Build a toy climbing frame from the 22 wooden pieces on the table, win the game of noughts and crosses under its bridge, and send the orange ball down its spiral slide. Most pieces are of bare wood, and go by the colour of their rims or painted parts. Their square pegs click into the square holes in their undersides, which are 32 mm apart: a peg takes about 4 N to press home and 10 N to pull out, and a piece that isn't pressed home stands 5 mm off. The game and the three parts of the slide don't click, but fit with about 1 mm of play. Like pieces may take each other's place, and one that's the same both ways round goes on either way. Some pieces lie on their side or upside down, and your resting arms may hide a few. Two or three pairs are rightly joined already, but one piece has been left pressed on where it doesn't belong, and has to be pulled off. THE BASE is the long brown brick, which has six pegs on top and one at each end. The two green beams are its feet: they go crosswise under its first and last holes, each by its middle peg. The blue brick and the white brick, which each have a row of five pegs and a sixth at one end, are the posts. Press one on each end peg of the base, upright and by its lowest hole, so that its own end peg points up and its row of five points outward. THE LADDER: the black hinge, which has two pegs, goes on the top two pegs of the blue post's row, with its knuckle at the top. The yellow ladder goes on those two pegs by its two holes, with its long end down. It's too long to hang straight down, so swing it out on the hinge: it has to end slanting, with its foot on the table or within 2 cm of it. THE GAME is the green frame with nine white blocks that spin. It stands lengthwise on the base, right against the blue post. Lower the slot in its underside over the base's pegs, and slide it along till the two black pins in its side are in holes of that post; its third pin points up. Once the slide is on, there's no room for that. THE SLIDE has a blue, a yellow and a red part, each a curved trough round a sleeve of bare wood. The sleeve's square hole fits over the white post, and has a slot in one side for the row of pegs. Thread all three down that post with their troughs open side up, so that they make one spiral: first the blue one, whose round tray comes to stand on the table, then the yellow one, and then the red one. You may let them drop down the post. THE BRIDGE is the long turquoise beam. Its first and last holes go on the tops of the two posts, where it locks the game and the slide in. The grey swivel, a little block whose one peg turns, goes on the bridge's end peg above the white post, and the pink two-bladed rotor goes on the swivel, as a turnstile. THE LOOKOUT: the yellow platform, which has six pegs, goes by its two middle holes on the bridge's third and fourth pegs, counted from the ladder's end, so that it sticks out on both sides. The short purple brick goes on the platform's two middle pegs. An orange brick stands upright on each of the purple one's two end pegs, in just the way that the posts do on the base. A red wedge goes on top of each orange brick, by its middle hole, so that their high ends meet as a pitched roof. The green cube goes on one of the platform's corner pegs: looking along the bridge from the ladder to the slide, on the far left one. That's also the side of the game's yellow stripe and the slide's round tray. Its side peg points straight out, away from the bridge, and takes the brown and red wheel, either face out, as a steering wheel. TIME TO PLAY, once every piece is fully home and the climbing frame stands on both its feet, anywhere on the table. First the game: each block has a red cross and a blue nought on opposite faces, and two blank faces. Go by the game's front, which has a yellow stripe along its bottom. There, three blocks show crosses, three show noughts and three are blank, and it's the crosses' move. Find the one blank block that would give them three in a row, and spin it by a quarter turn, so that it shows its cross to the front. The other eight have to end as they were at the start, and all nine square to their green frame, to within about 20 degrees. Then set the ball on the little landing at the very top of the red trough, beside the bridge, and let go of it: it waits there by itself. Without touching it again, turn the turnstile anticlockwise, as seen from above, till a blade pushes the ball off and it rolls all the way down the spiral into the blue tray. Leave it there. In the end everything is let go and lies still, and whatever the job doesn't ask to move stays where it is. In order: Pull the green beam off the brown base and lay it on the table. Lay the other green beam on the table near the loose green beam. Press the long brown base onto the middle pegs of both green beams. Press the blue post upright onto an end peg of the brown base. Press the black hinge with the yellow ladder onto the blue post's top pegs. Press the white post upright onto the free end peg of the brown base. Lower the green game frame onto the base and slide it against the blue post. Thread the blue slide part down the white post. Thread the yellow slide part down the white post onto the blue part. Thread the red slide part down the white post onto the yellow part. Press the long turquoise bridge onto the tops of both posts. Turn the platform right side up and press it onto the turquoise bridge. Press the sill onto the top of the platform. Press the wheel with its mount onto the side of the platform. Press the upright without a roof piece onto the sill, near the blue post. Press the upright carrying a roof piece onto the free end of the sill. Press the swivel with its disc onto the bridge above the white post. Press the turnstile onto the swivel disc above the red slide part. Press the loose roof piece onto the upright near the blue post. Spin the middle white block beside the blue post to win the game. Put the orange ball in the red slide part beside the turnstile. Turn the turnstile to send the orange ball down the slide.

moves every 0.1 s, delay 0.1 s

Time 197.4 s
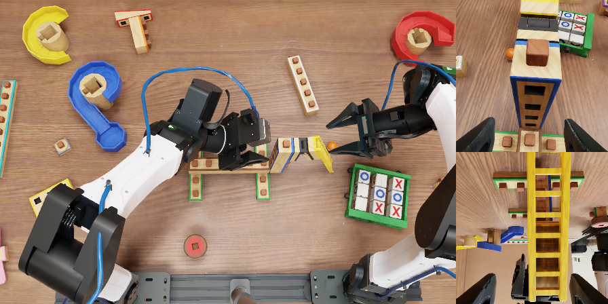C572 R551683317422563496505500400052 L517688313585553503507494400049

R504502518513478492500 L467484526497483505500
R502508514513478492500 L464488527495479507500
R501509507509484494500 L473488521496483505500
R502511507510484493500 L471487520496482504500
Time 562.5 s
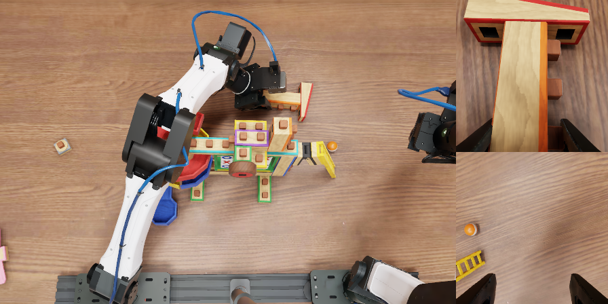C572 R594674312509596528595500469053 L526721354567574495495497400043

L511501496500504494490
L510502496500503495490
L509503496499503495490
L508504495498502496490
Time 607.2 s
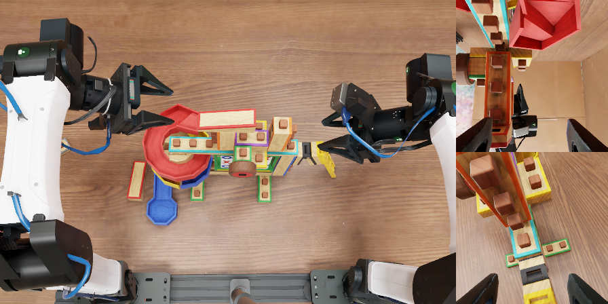C572 R542666311427568510528515595050 L472655320583556510489498599052

R522508505491517491500 L461524522501493508500
R522509504491517491500 L461524520501494508500
R522510503490518491500 L460524518500494508500
R522511502490518492500 L459525517500494508500
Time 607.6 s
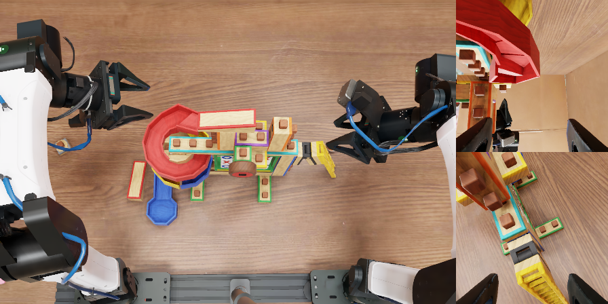C572 R547668312435575514542520588050 L461662326578561516482497598052

R522512501490518492500 L460524516500494508500
R523512501490519492500 L459525514499494508485
R523512501490519492500 L458526512499494508485
R523512500491519493500 L458526511499494508492
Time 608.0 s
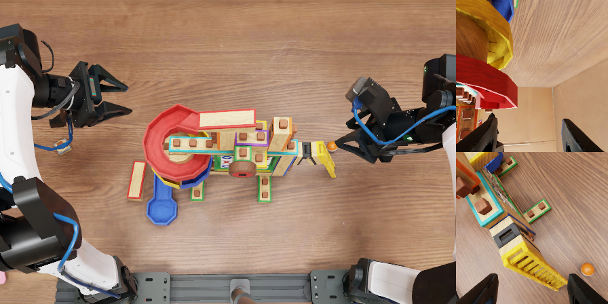C572 R553670313444581518557522579050 L449669330572566521475496597042

R523511500491520493500 L458527508498494508500
R523511499492520493500 L458528505497494508500
R522510500492520493500 L458528504497494507500
R523510499492520493500 L458530501496494507500
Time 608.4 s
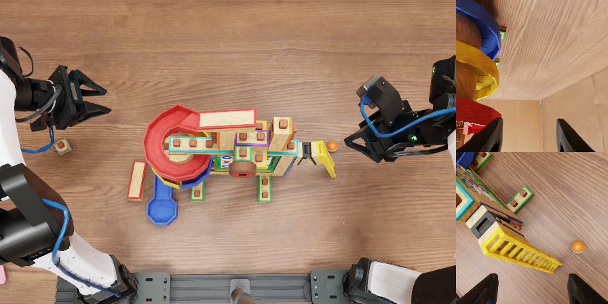C572 R559672314452585521571523567050 L436676332566570526468495595038

R524510499492521493500 L458531499496494507500
R524509499493520493500 L459531497495494506500
R524509498494521494500 L460533493494494506500
R525508498494521494500 L460534491493494505500
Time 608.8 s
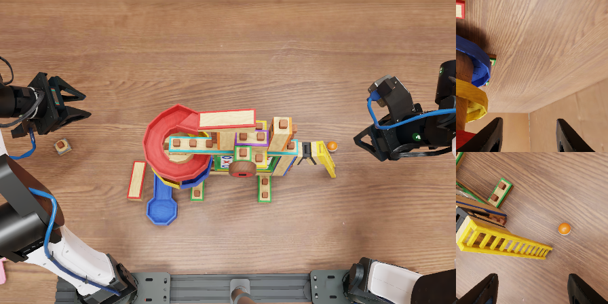C572 R565673314462589524582521553050 L424683332560575529462495592038

R524508498494521494500 L461534489493494505500
R524507498494521494500 L462535486493494505500
R525507497495521494500 L462536484493495505500
R525506497495521494500 L464535483492495504500
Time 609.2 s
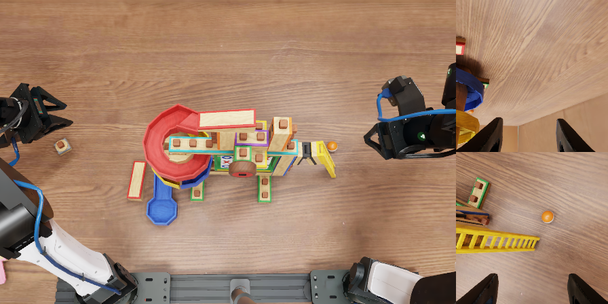C572 R570674314470592526590519539050 L413689330554578531456495590038

R525506496496521493500 L464535482492495504500
R525506497496522493500 L463535480492495504500
R524506496496522494500 L465532480493495504500
R526505495496523494500 L467531479493495504500
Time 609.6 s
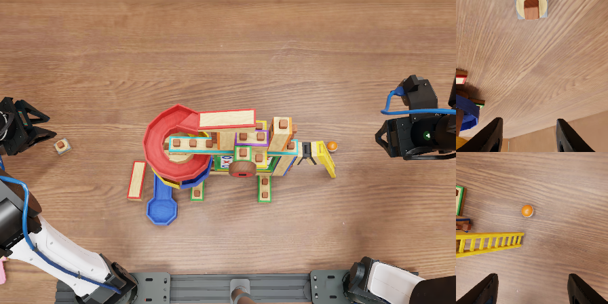C572 R576674314480594528597514522050 L402697326549582531450497587038

R527505495497523494500 L471528479493496504500
R525504495498521494500 L476525481493496503500
R524503495498521494500 L489526489494498501500
R523503496498521494500 L499527495495499500500
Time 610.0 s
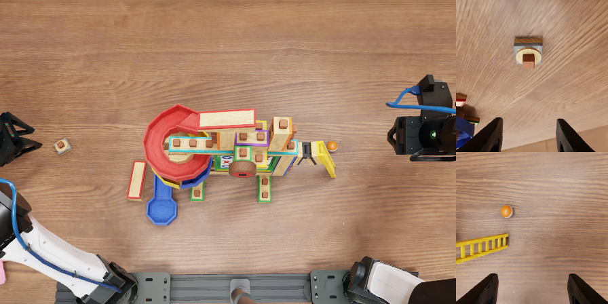C572 R583674313491595529600509502050 L391703321542585531445497584038

R523503496498520495500 L506526498495500499500
R519503496499516496500 L506522497495499498500
R517502497499514496500 L505517496495499498500
R515502497500513496500 L504514496495499498500
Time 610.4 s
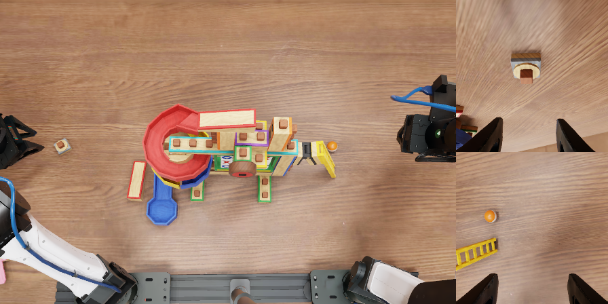C572 R588674313499596529599505487050 L391707322541586531446496584038

R516501497500513496500 L503513496495499498500
R517501497500513496500 L502512496496499498500
R517501496499513496500 L502512496496499498500
R515501497500512496500 L502510496496499499500
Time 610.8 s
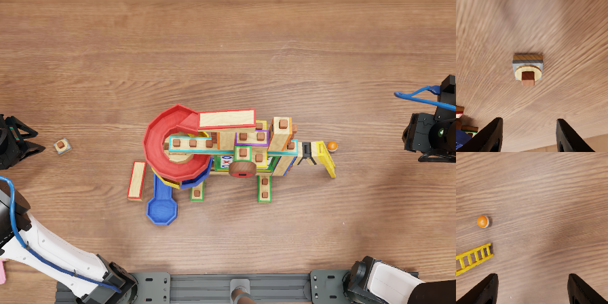C572 R590674313502596529598504480050 L391707321542586530446497584038

R512501498500510496500 L501506498
R509501499500507497500 L500503499
R508501498500506497500
R507501499500505498500
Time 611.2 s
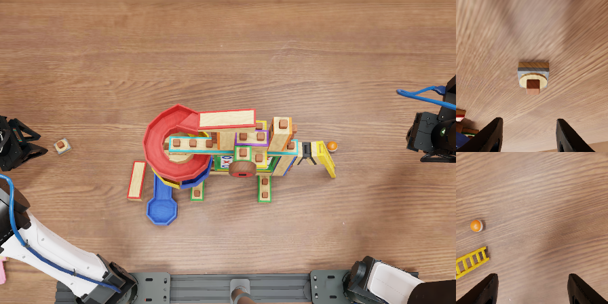C572 R592674312506596528596502473050 L392710321542586527445500583038

R506501499500504498500
R505501498500503498500
R504501498
R502502498
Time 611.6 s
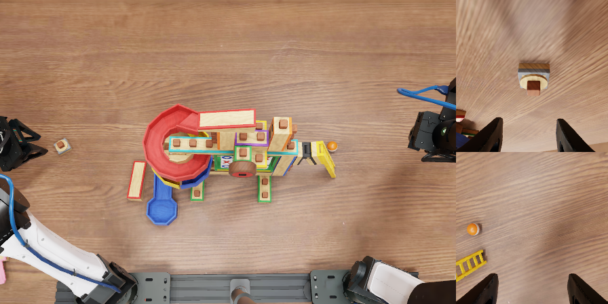C572 R594673312508595529595500470050 L392710320542586527445501583038

R501502499
hold
hold
hold
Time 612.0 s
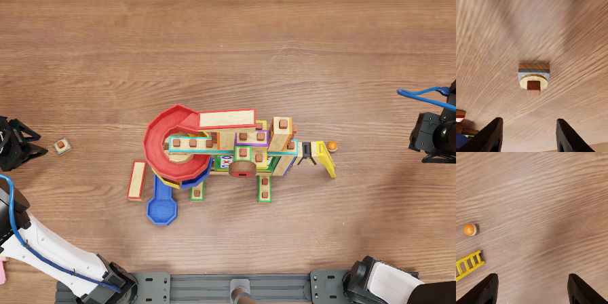C572 R594674312509595528595500469050 L392710320542586527445501583038

L505508504500498500500
L508514508
L510512506499497499500
L510511506
L508510504
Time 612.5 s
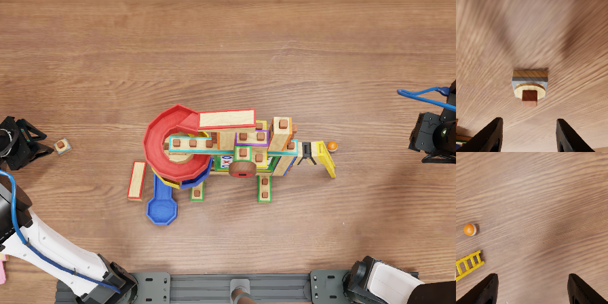C572 R594674312509595528595500469050 L394714322541587528444500583038

L508510504
L506506503
L505505503
L504505503
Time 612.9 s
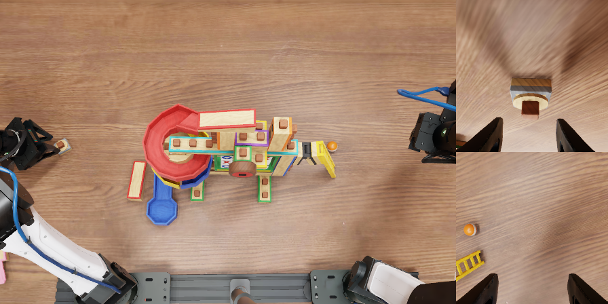C572 R594674312509595528595500469050 L396718323541587528443500582038

L505506503
L506507503
L506506504
L505504503
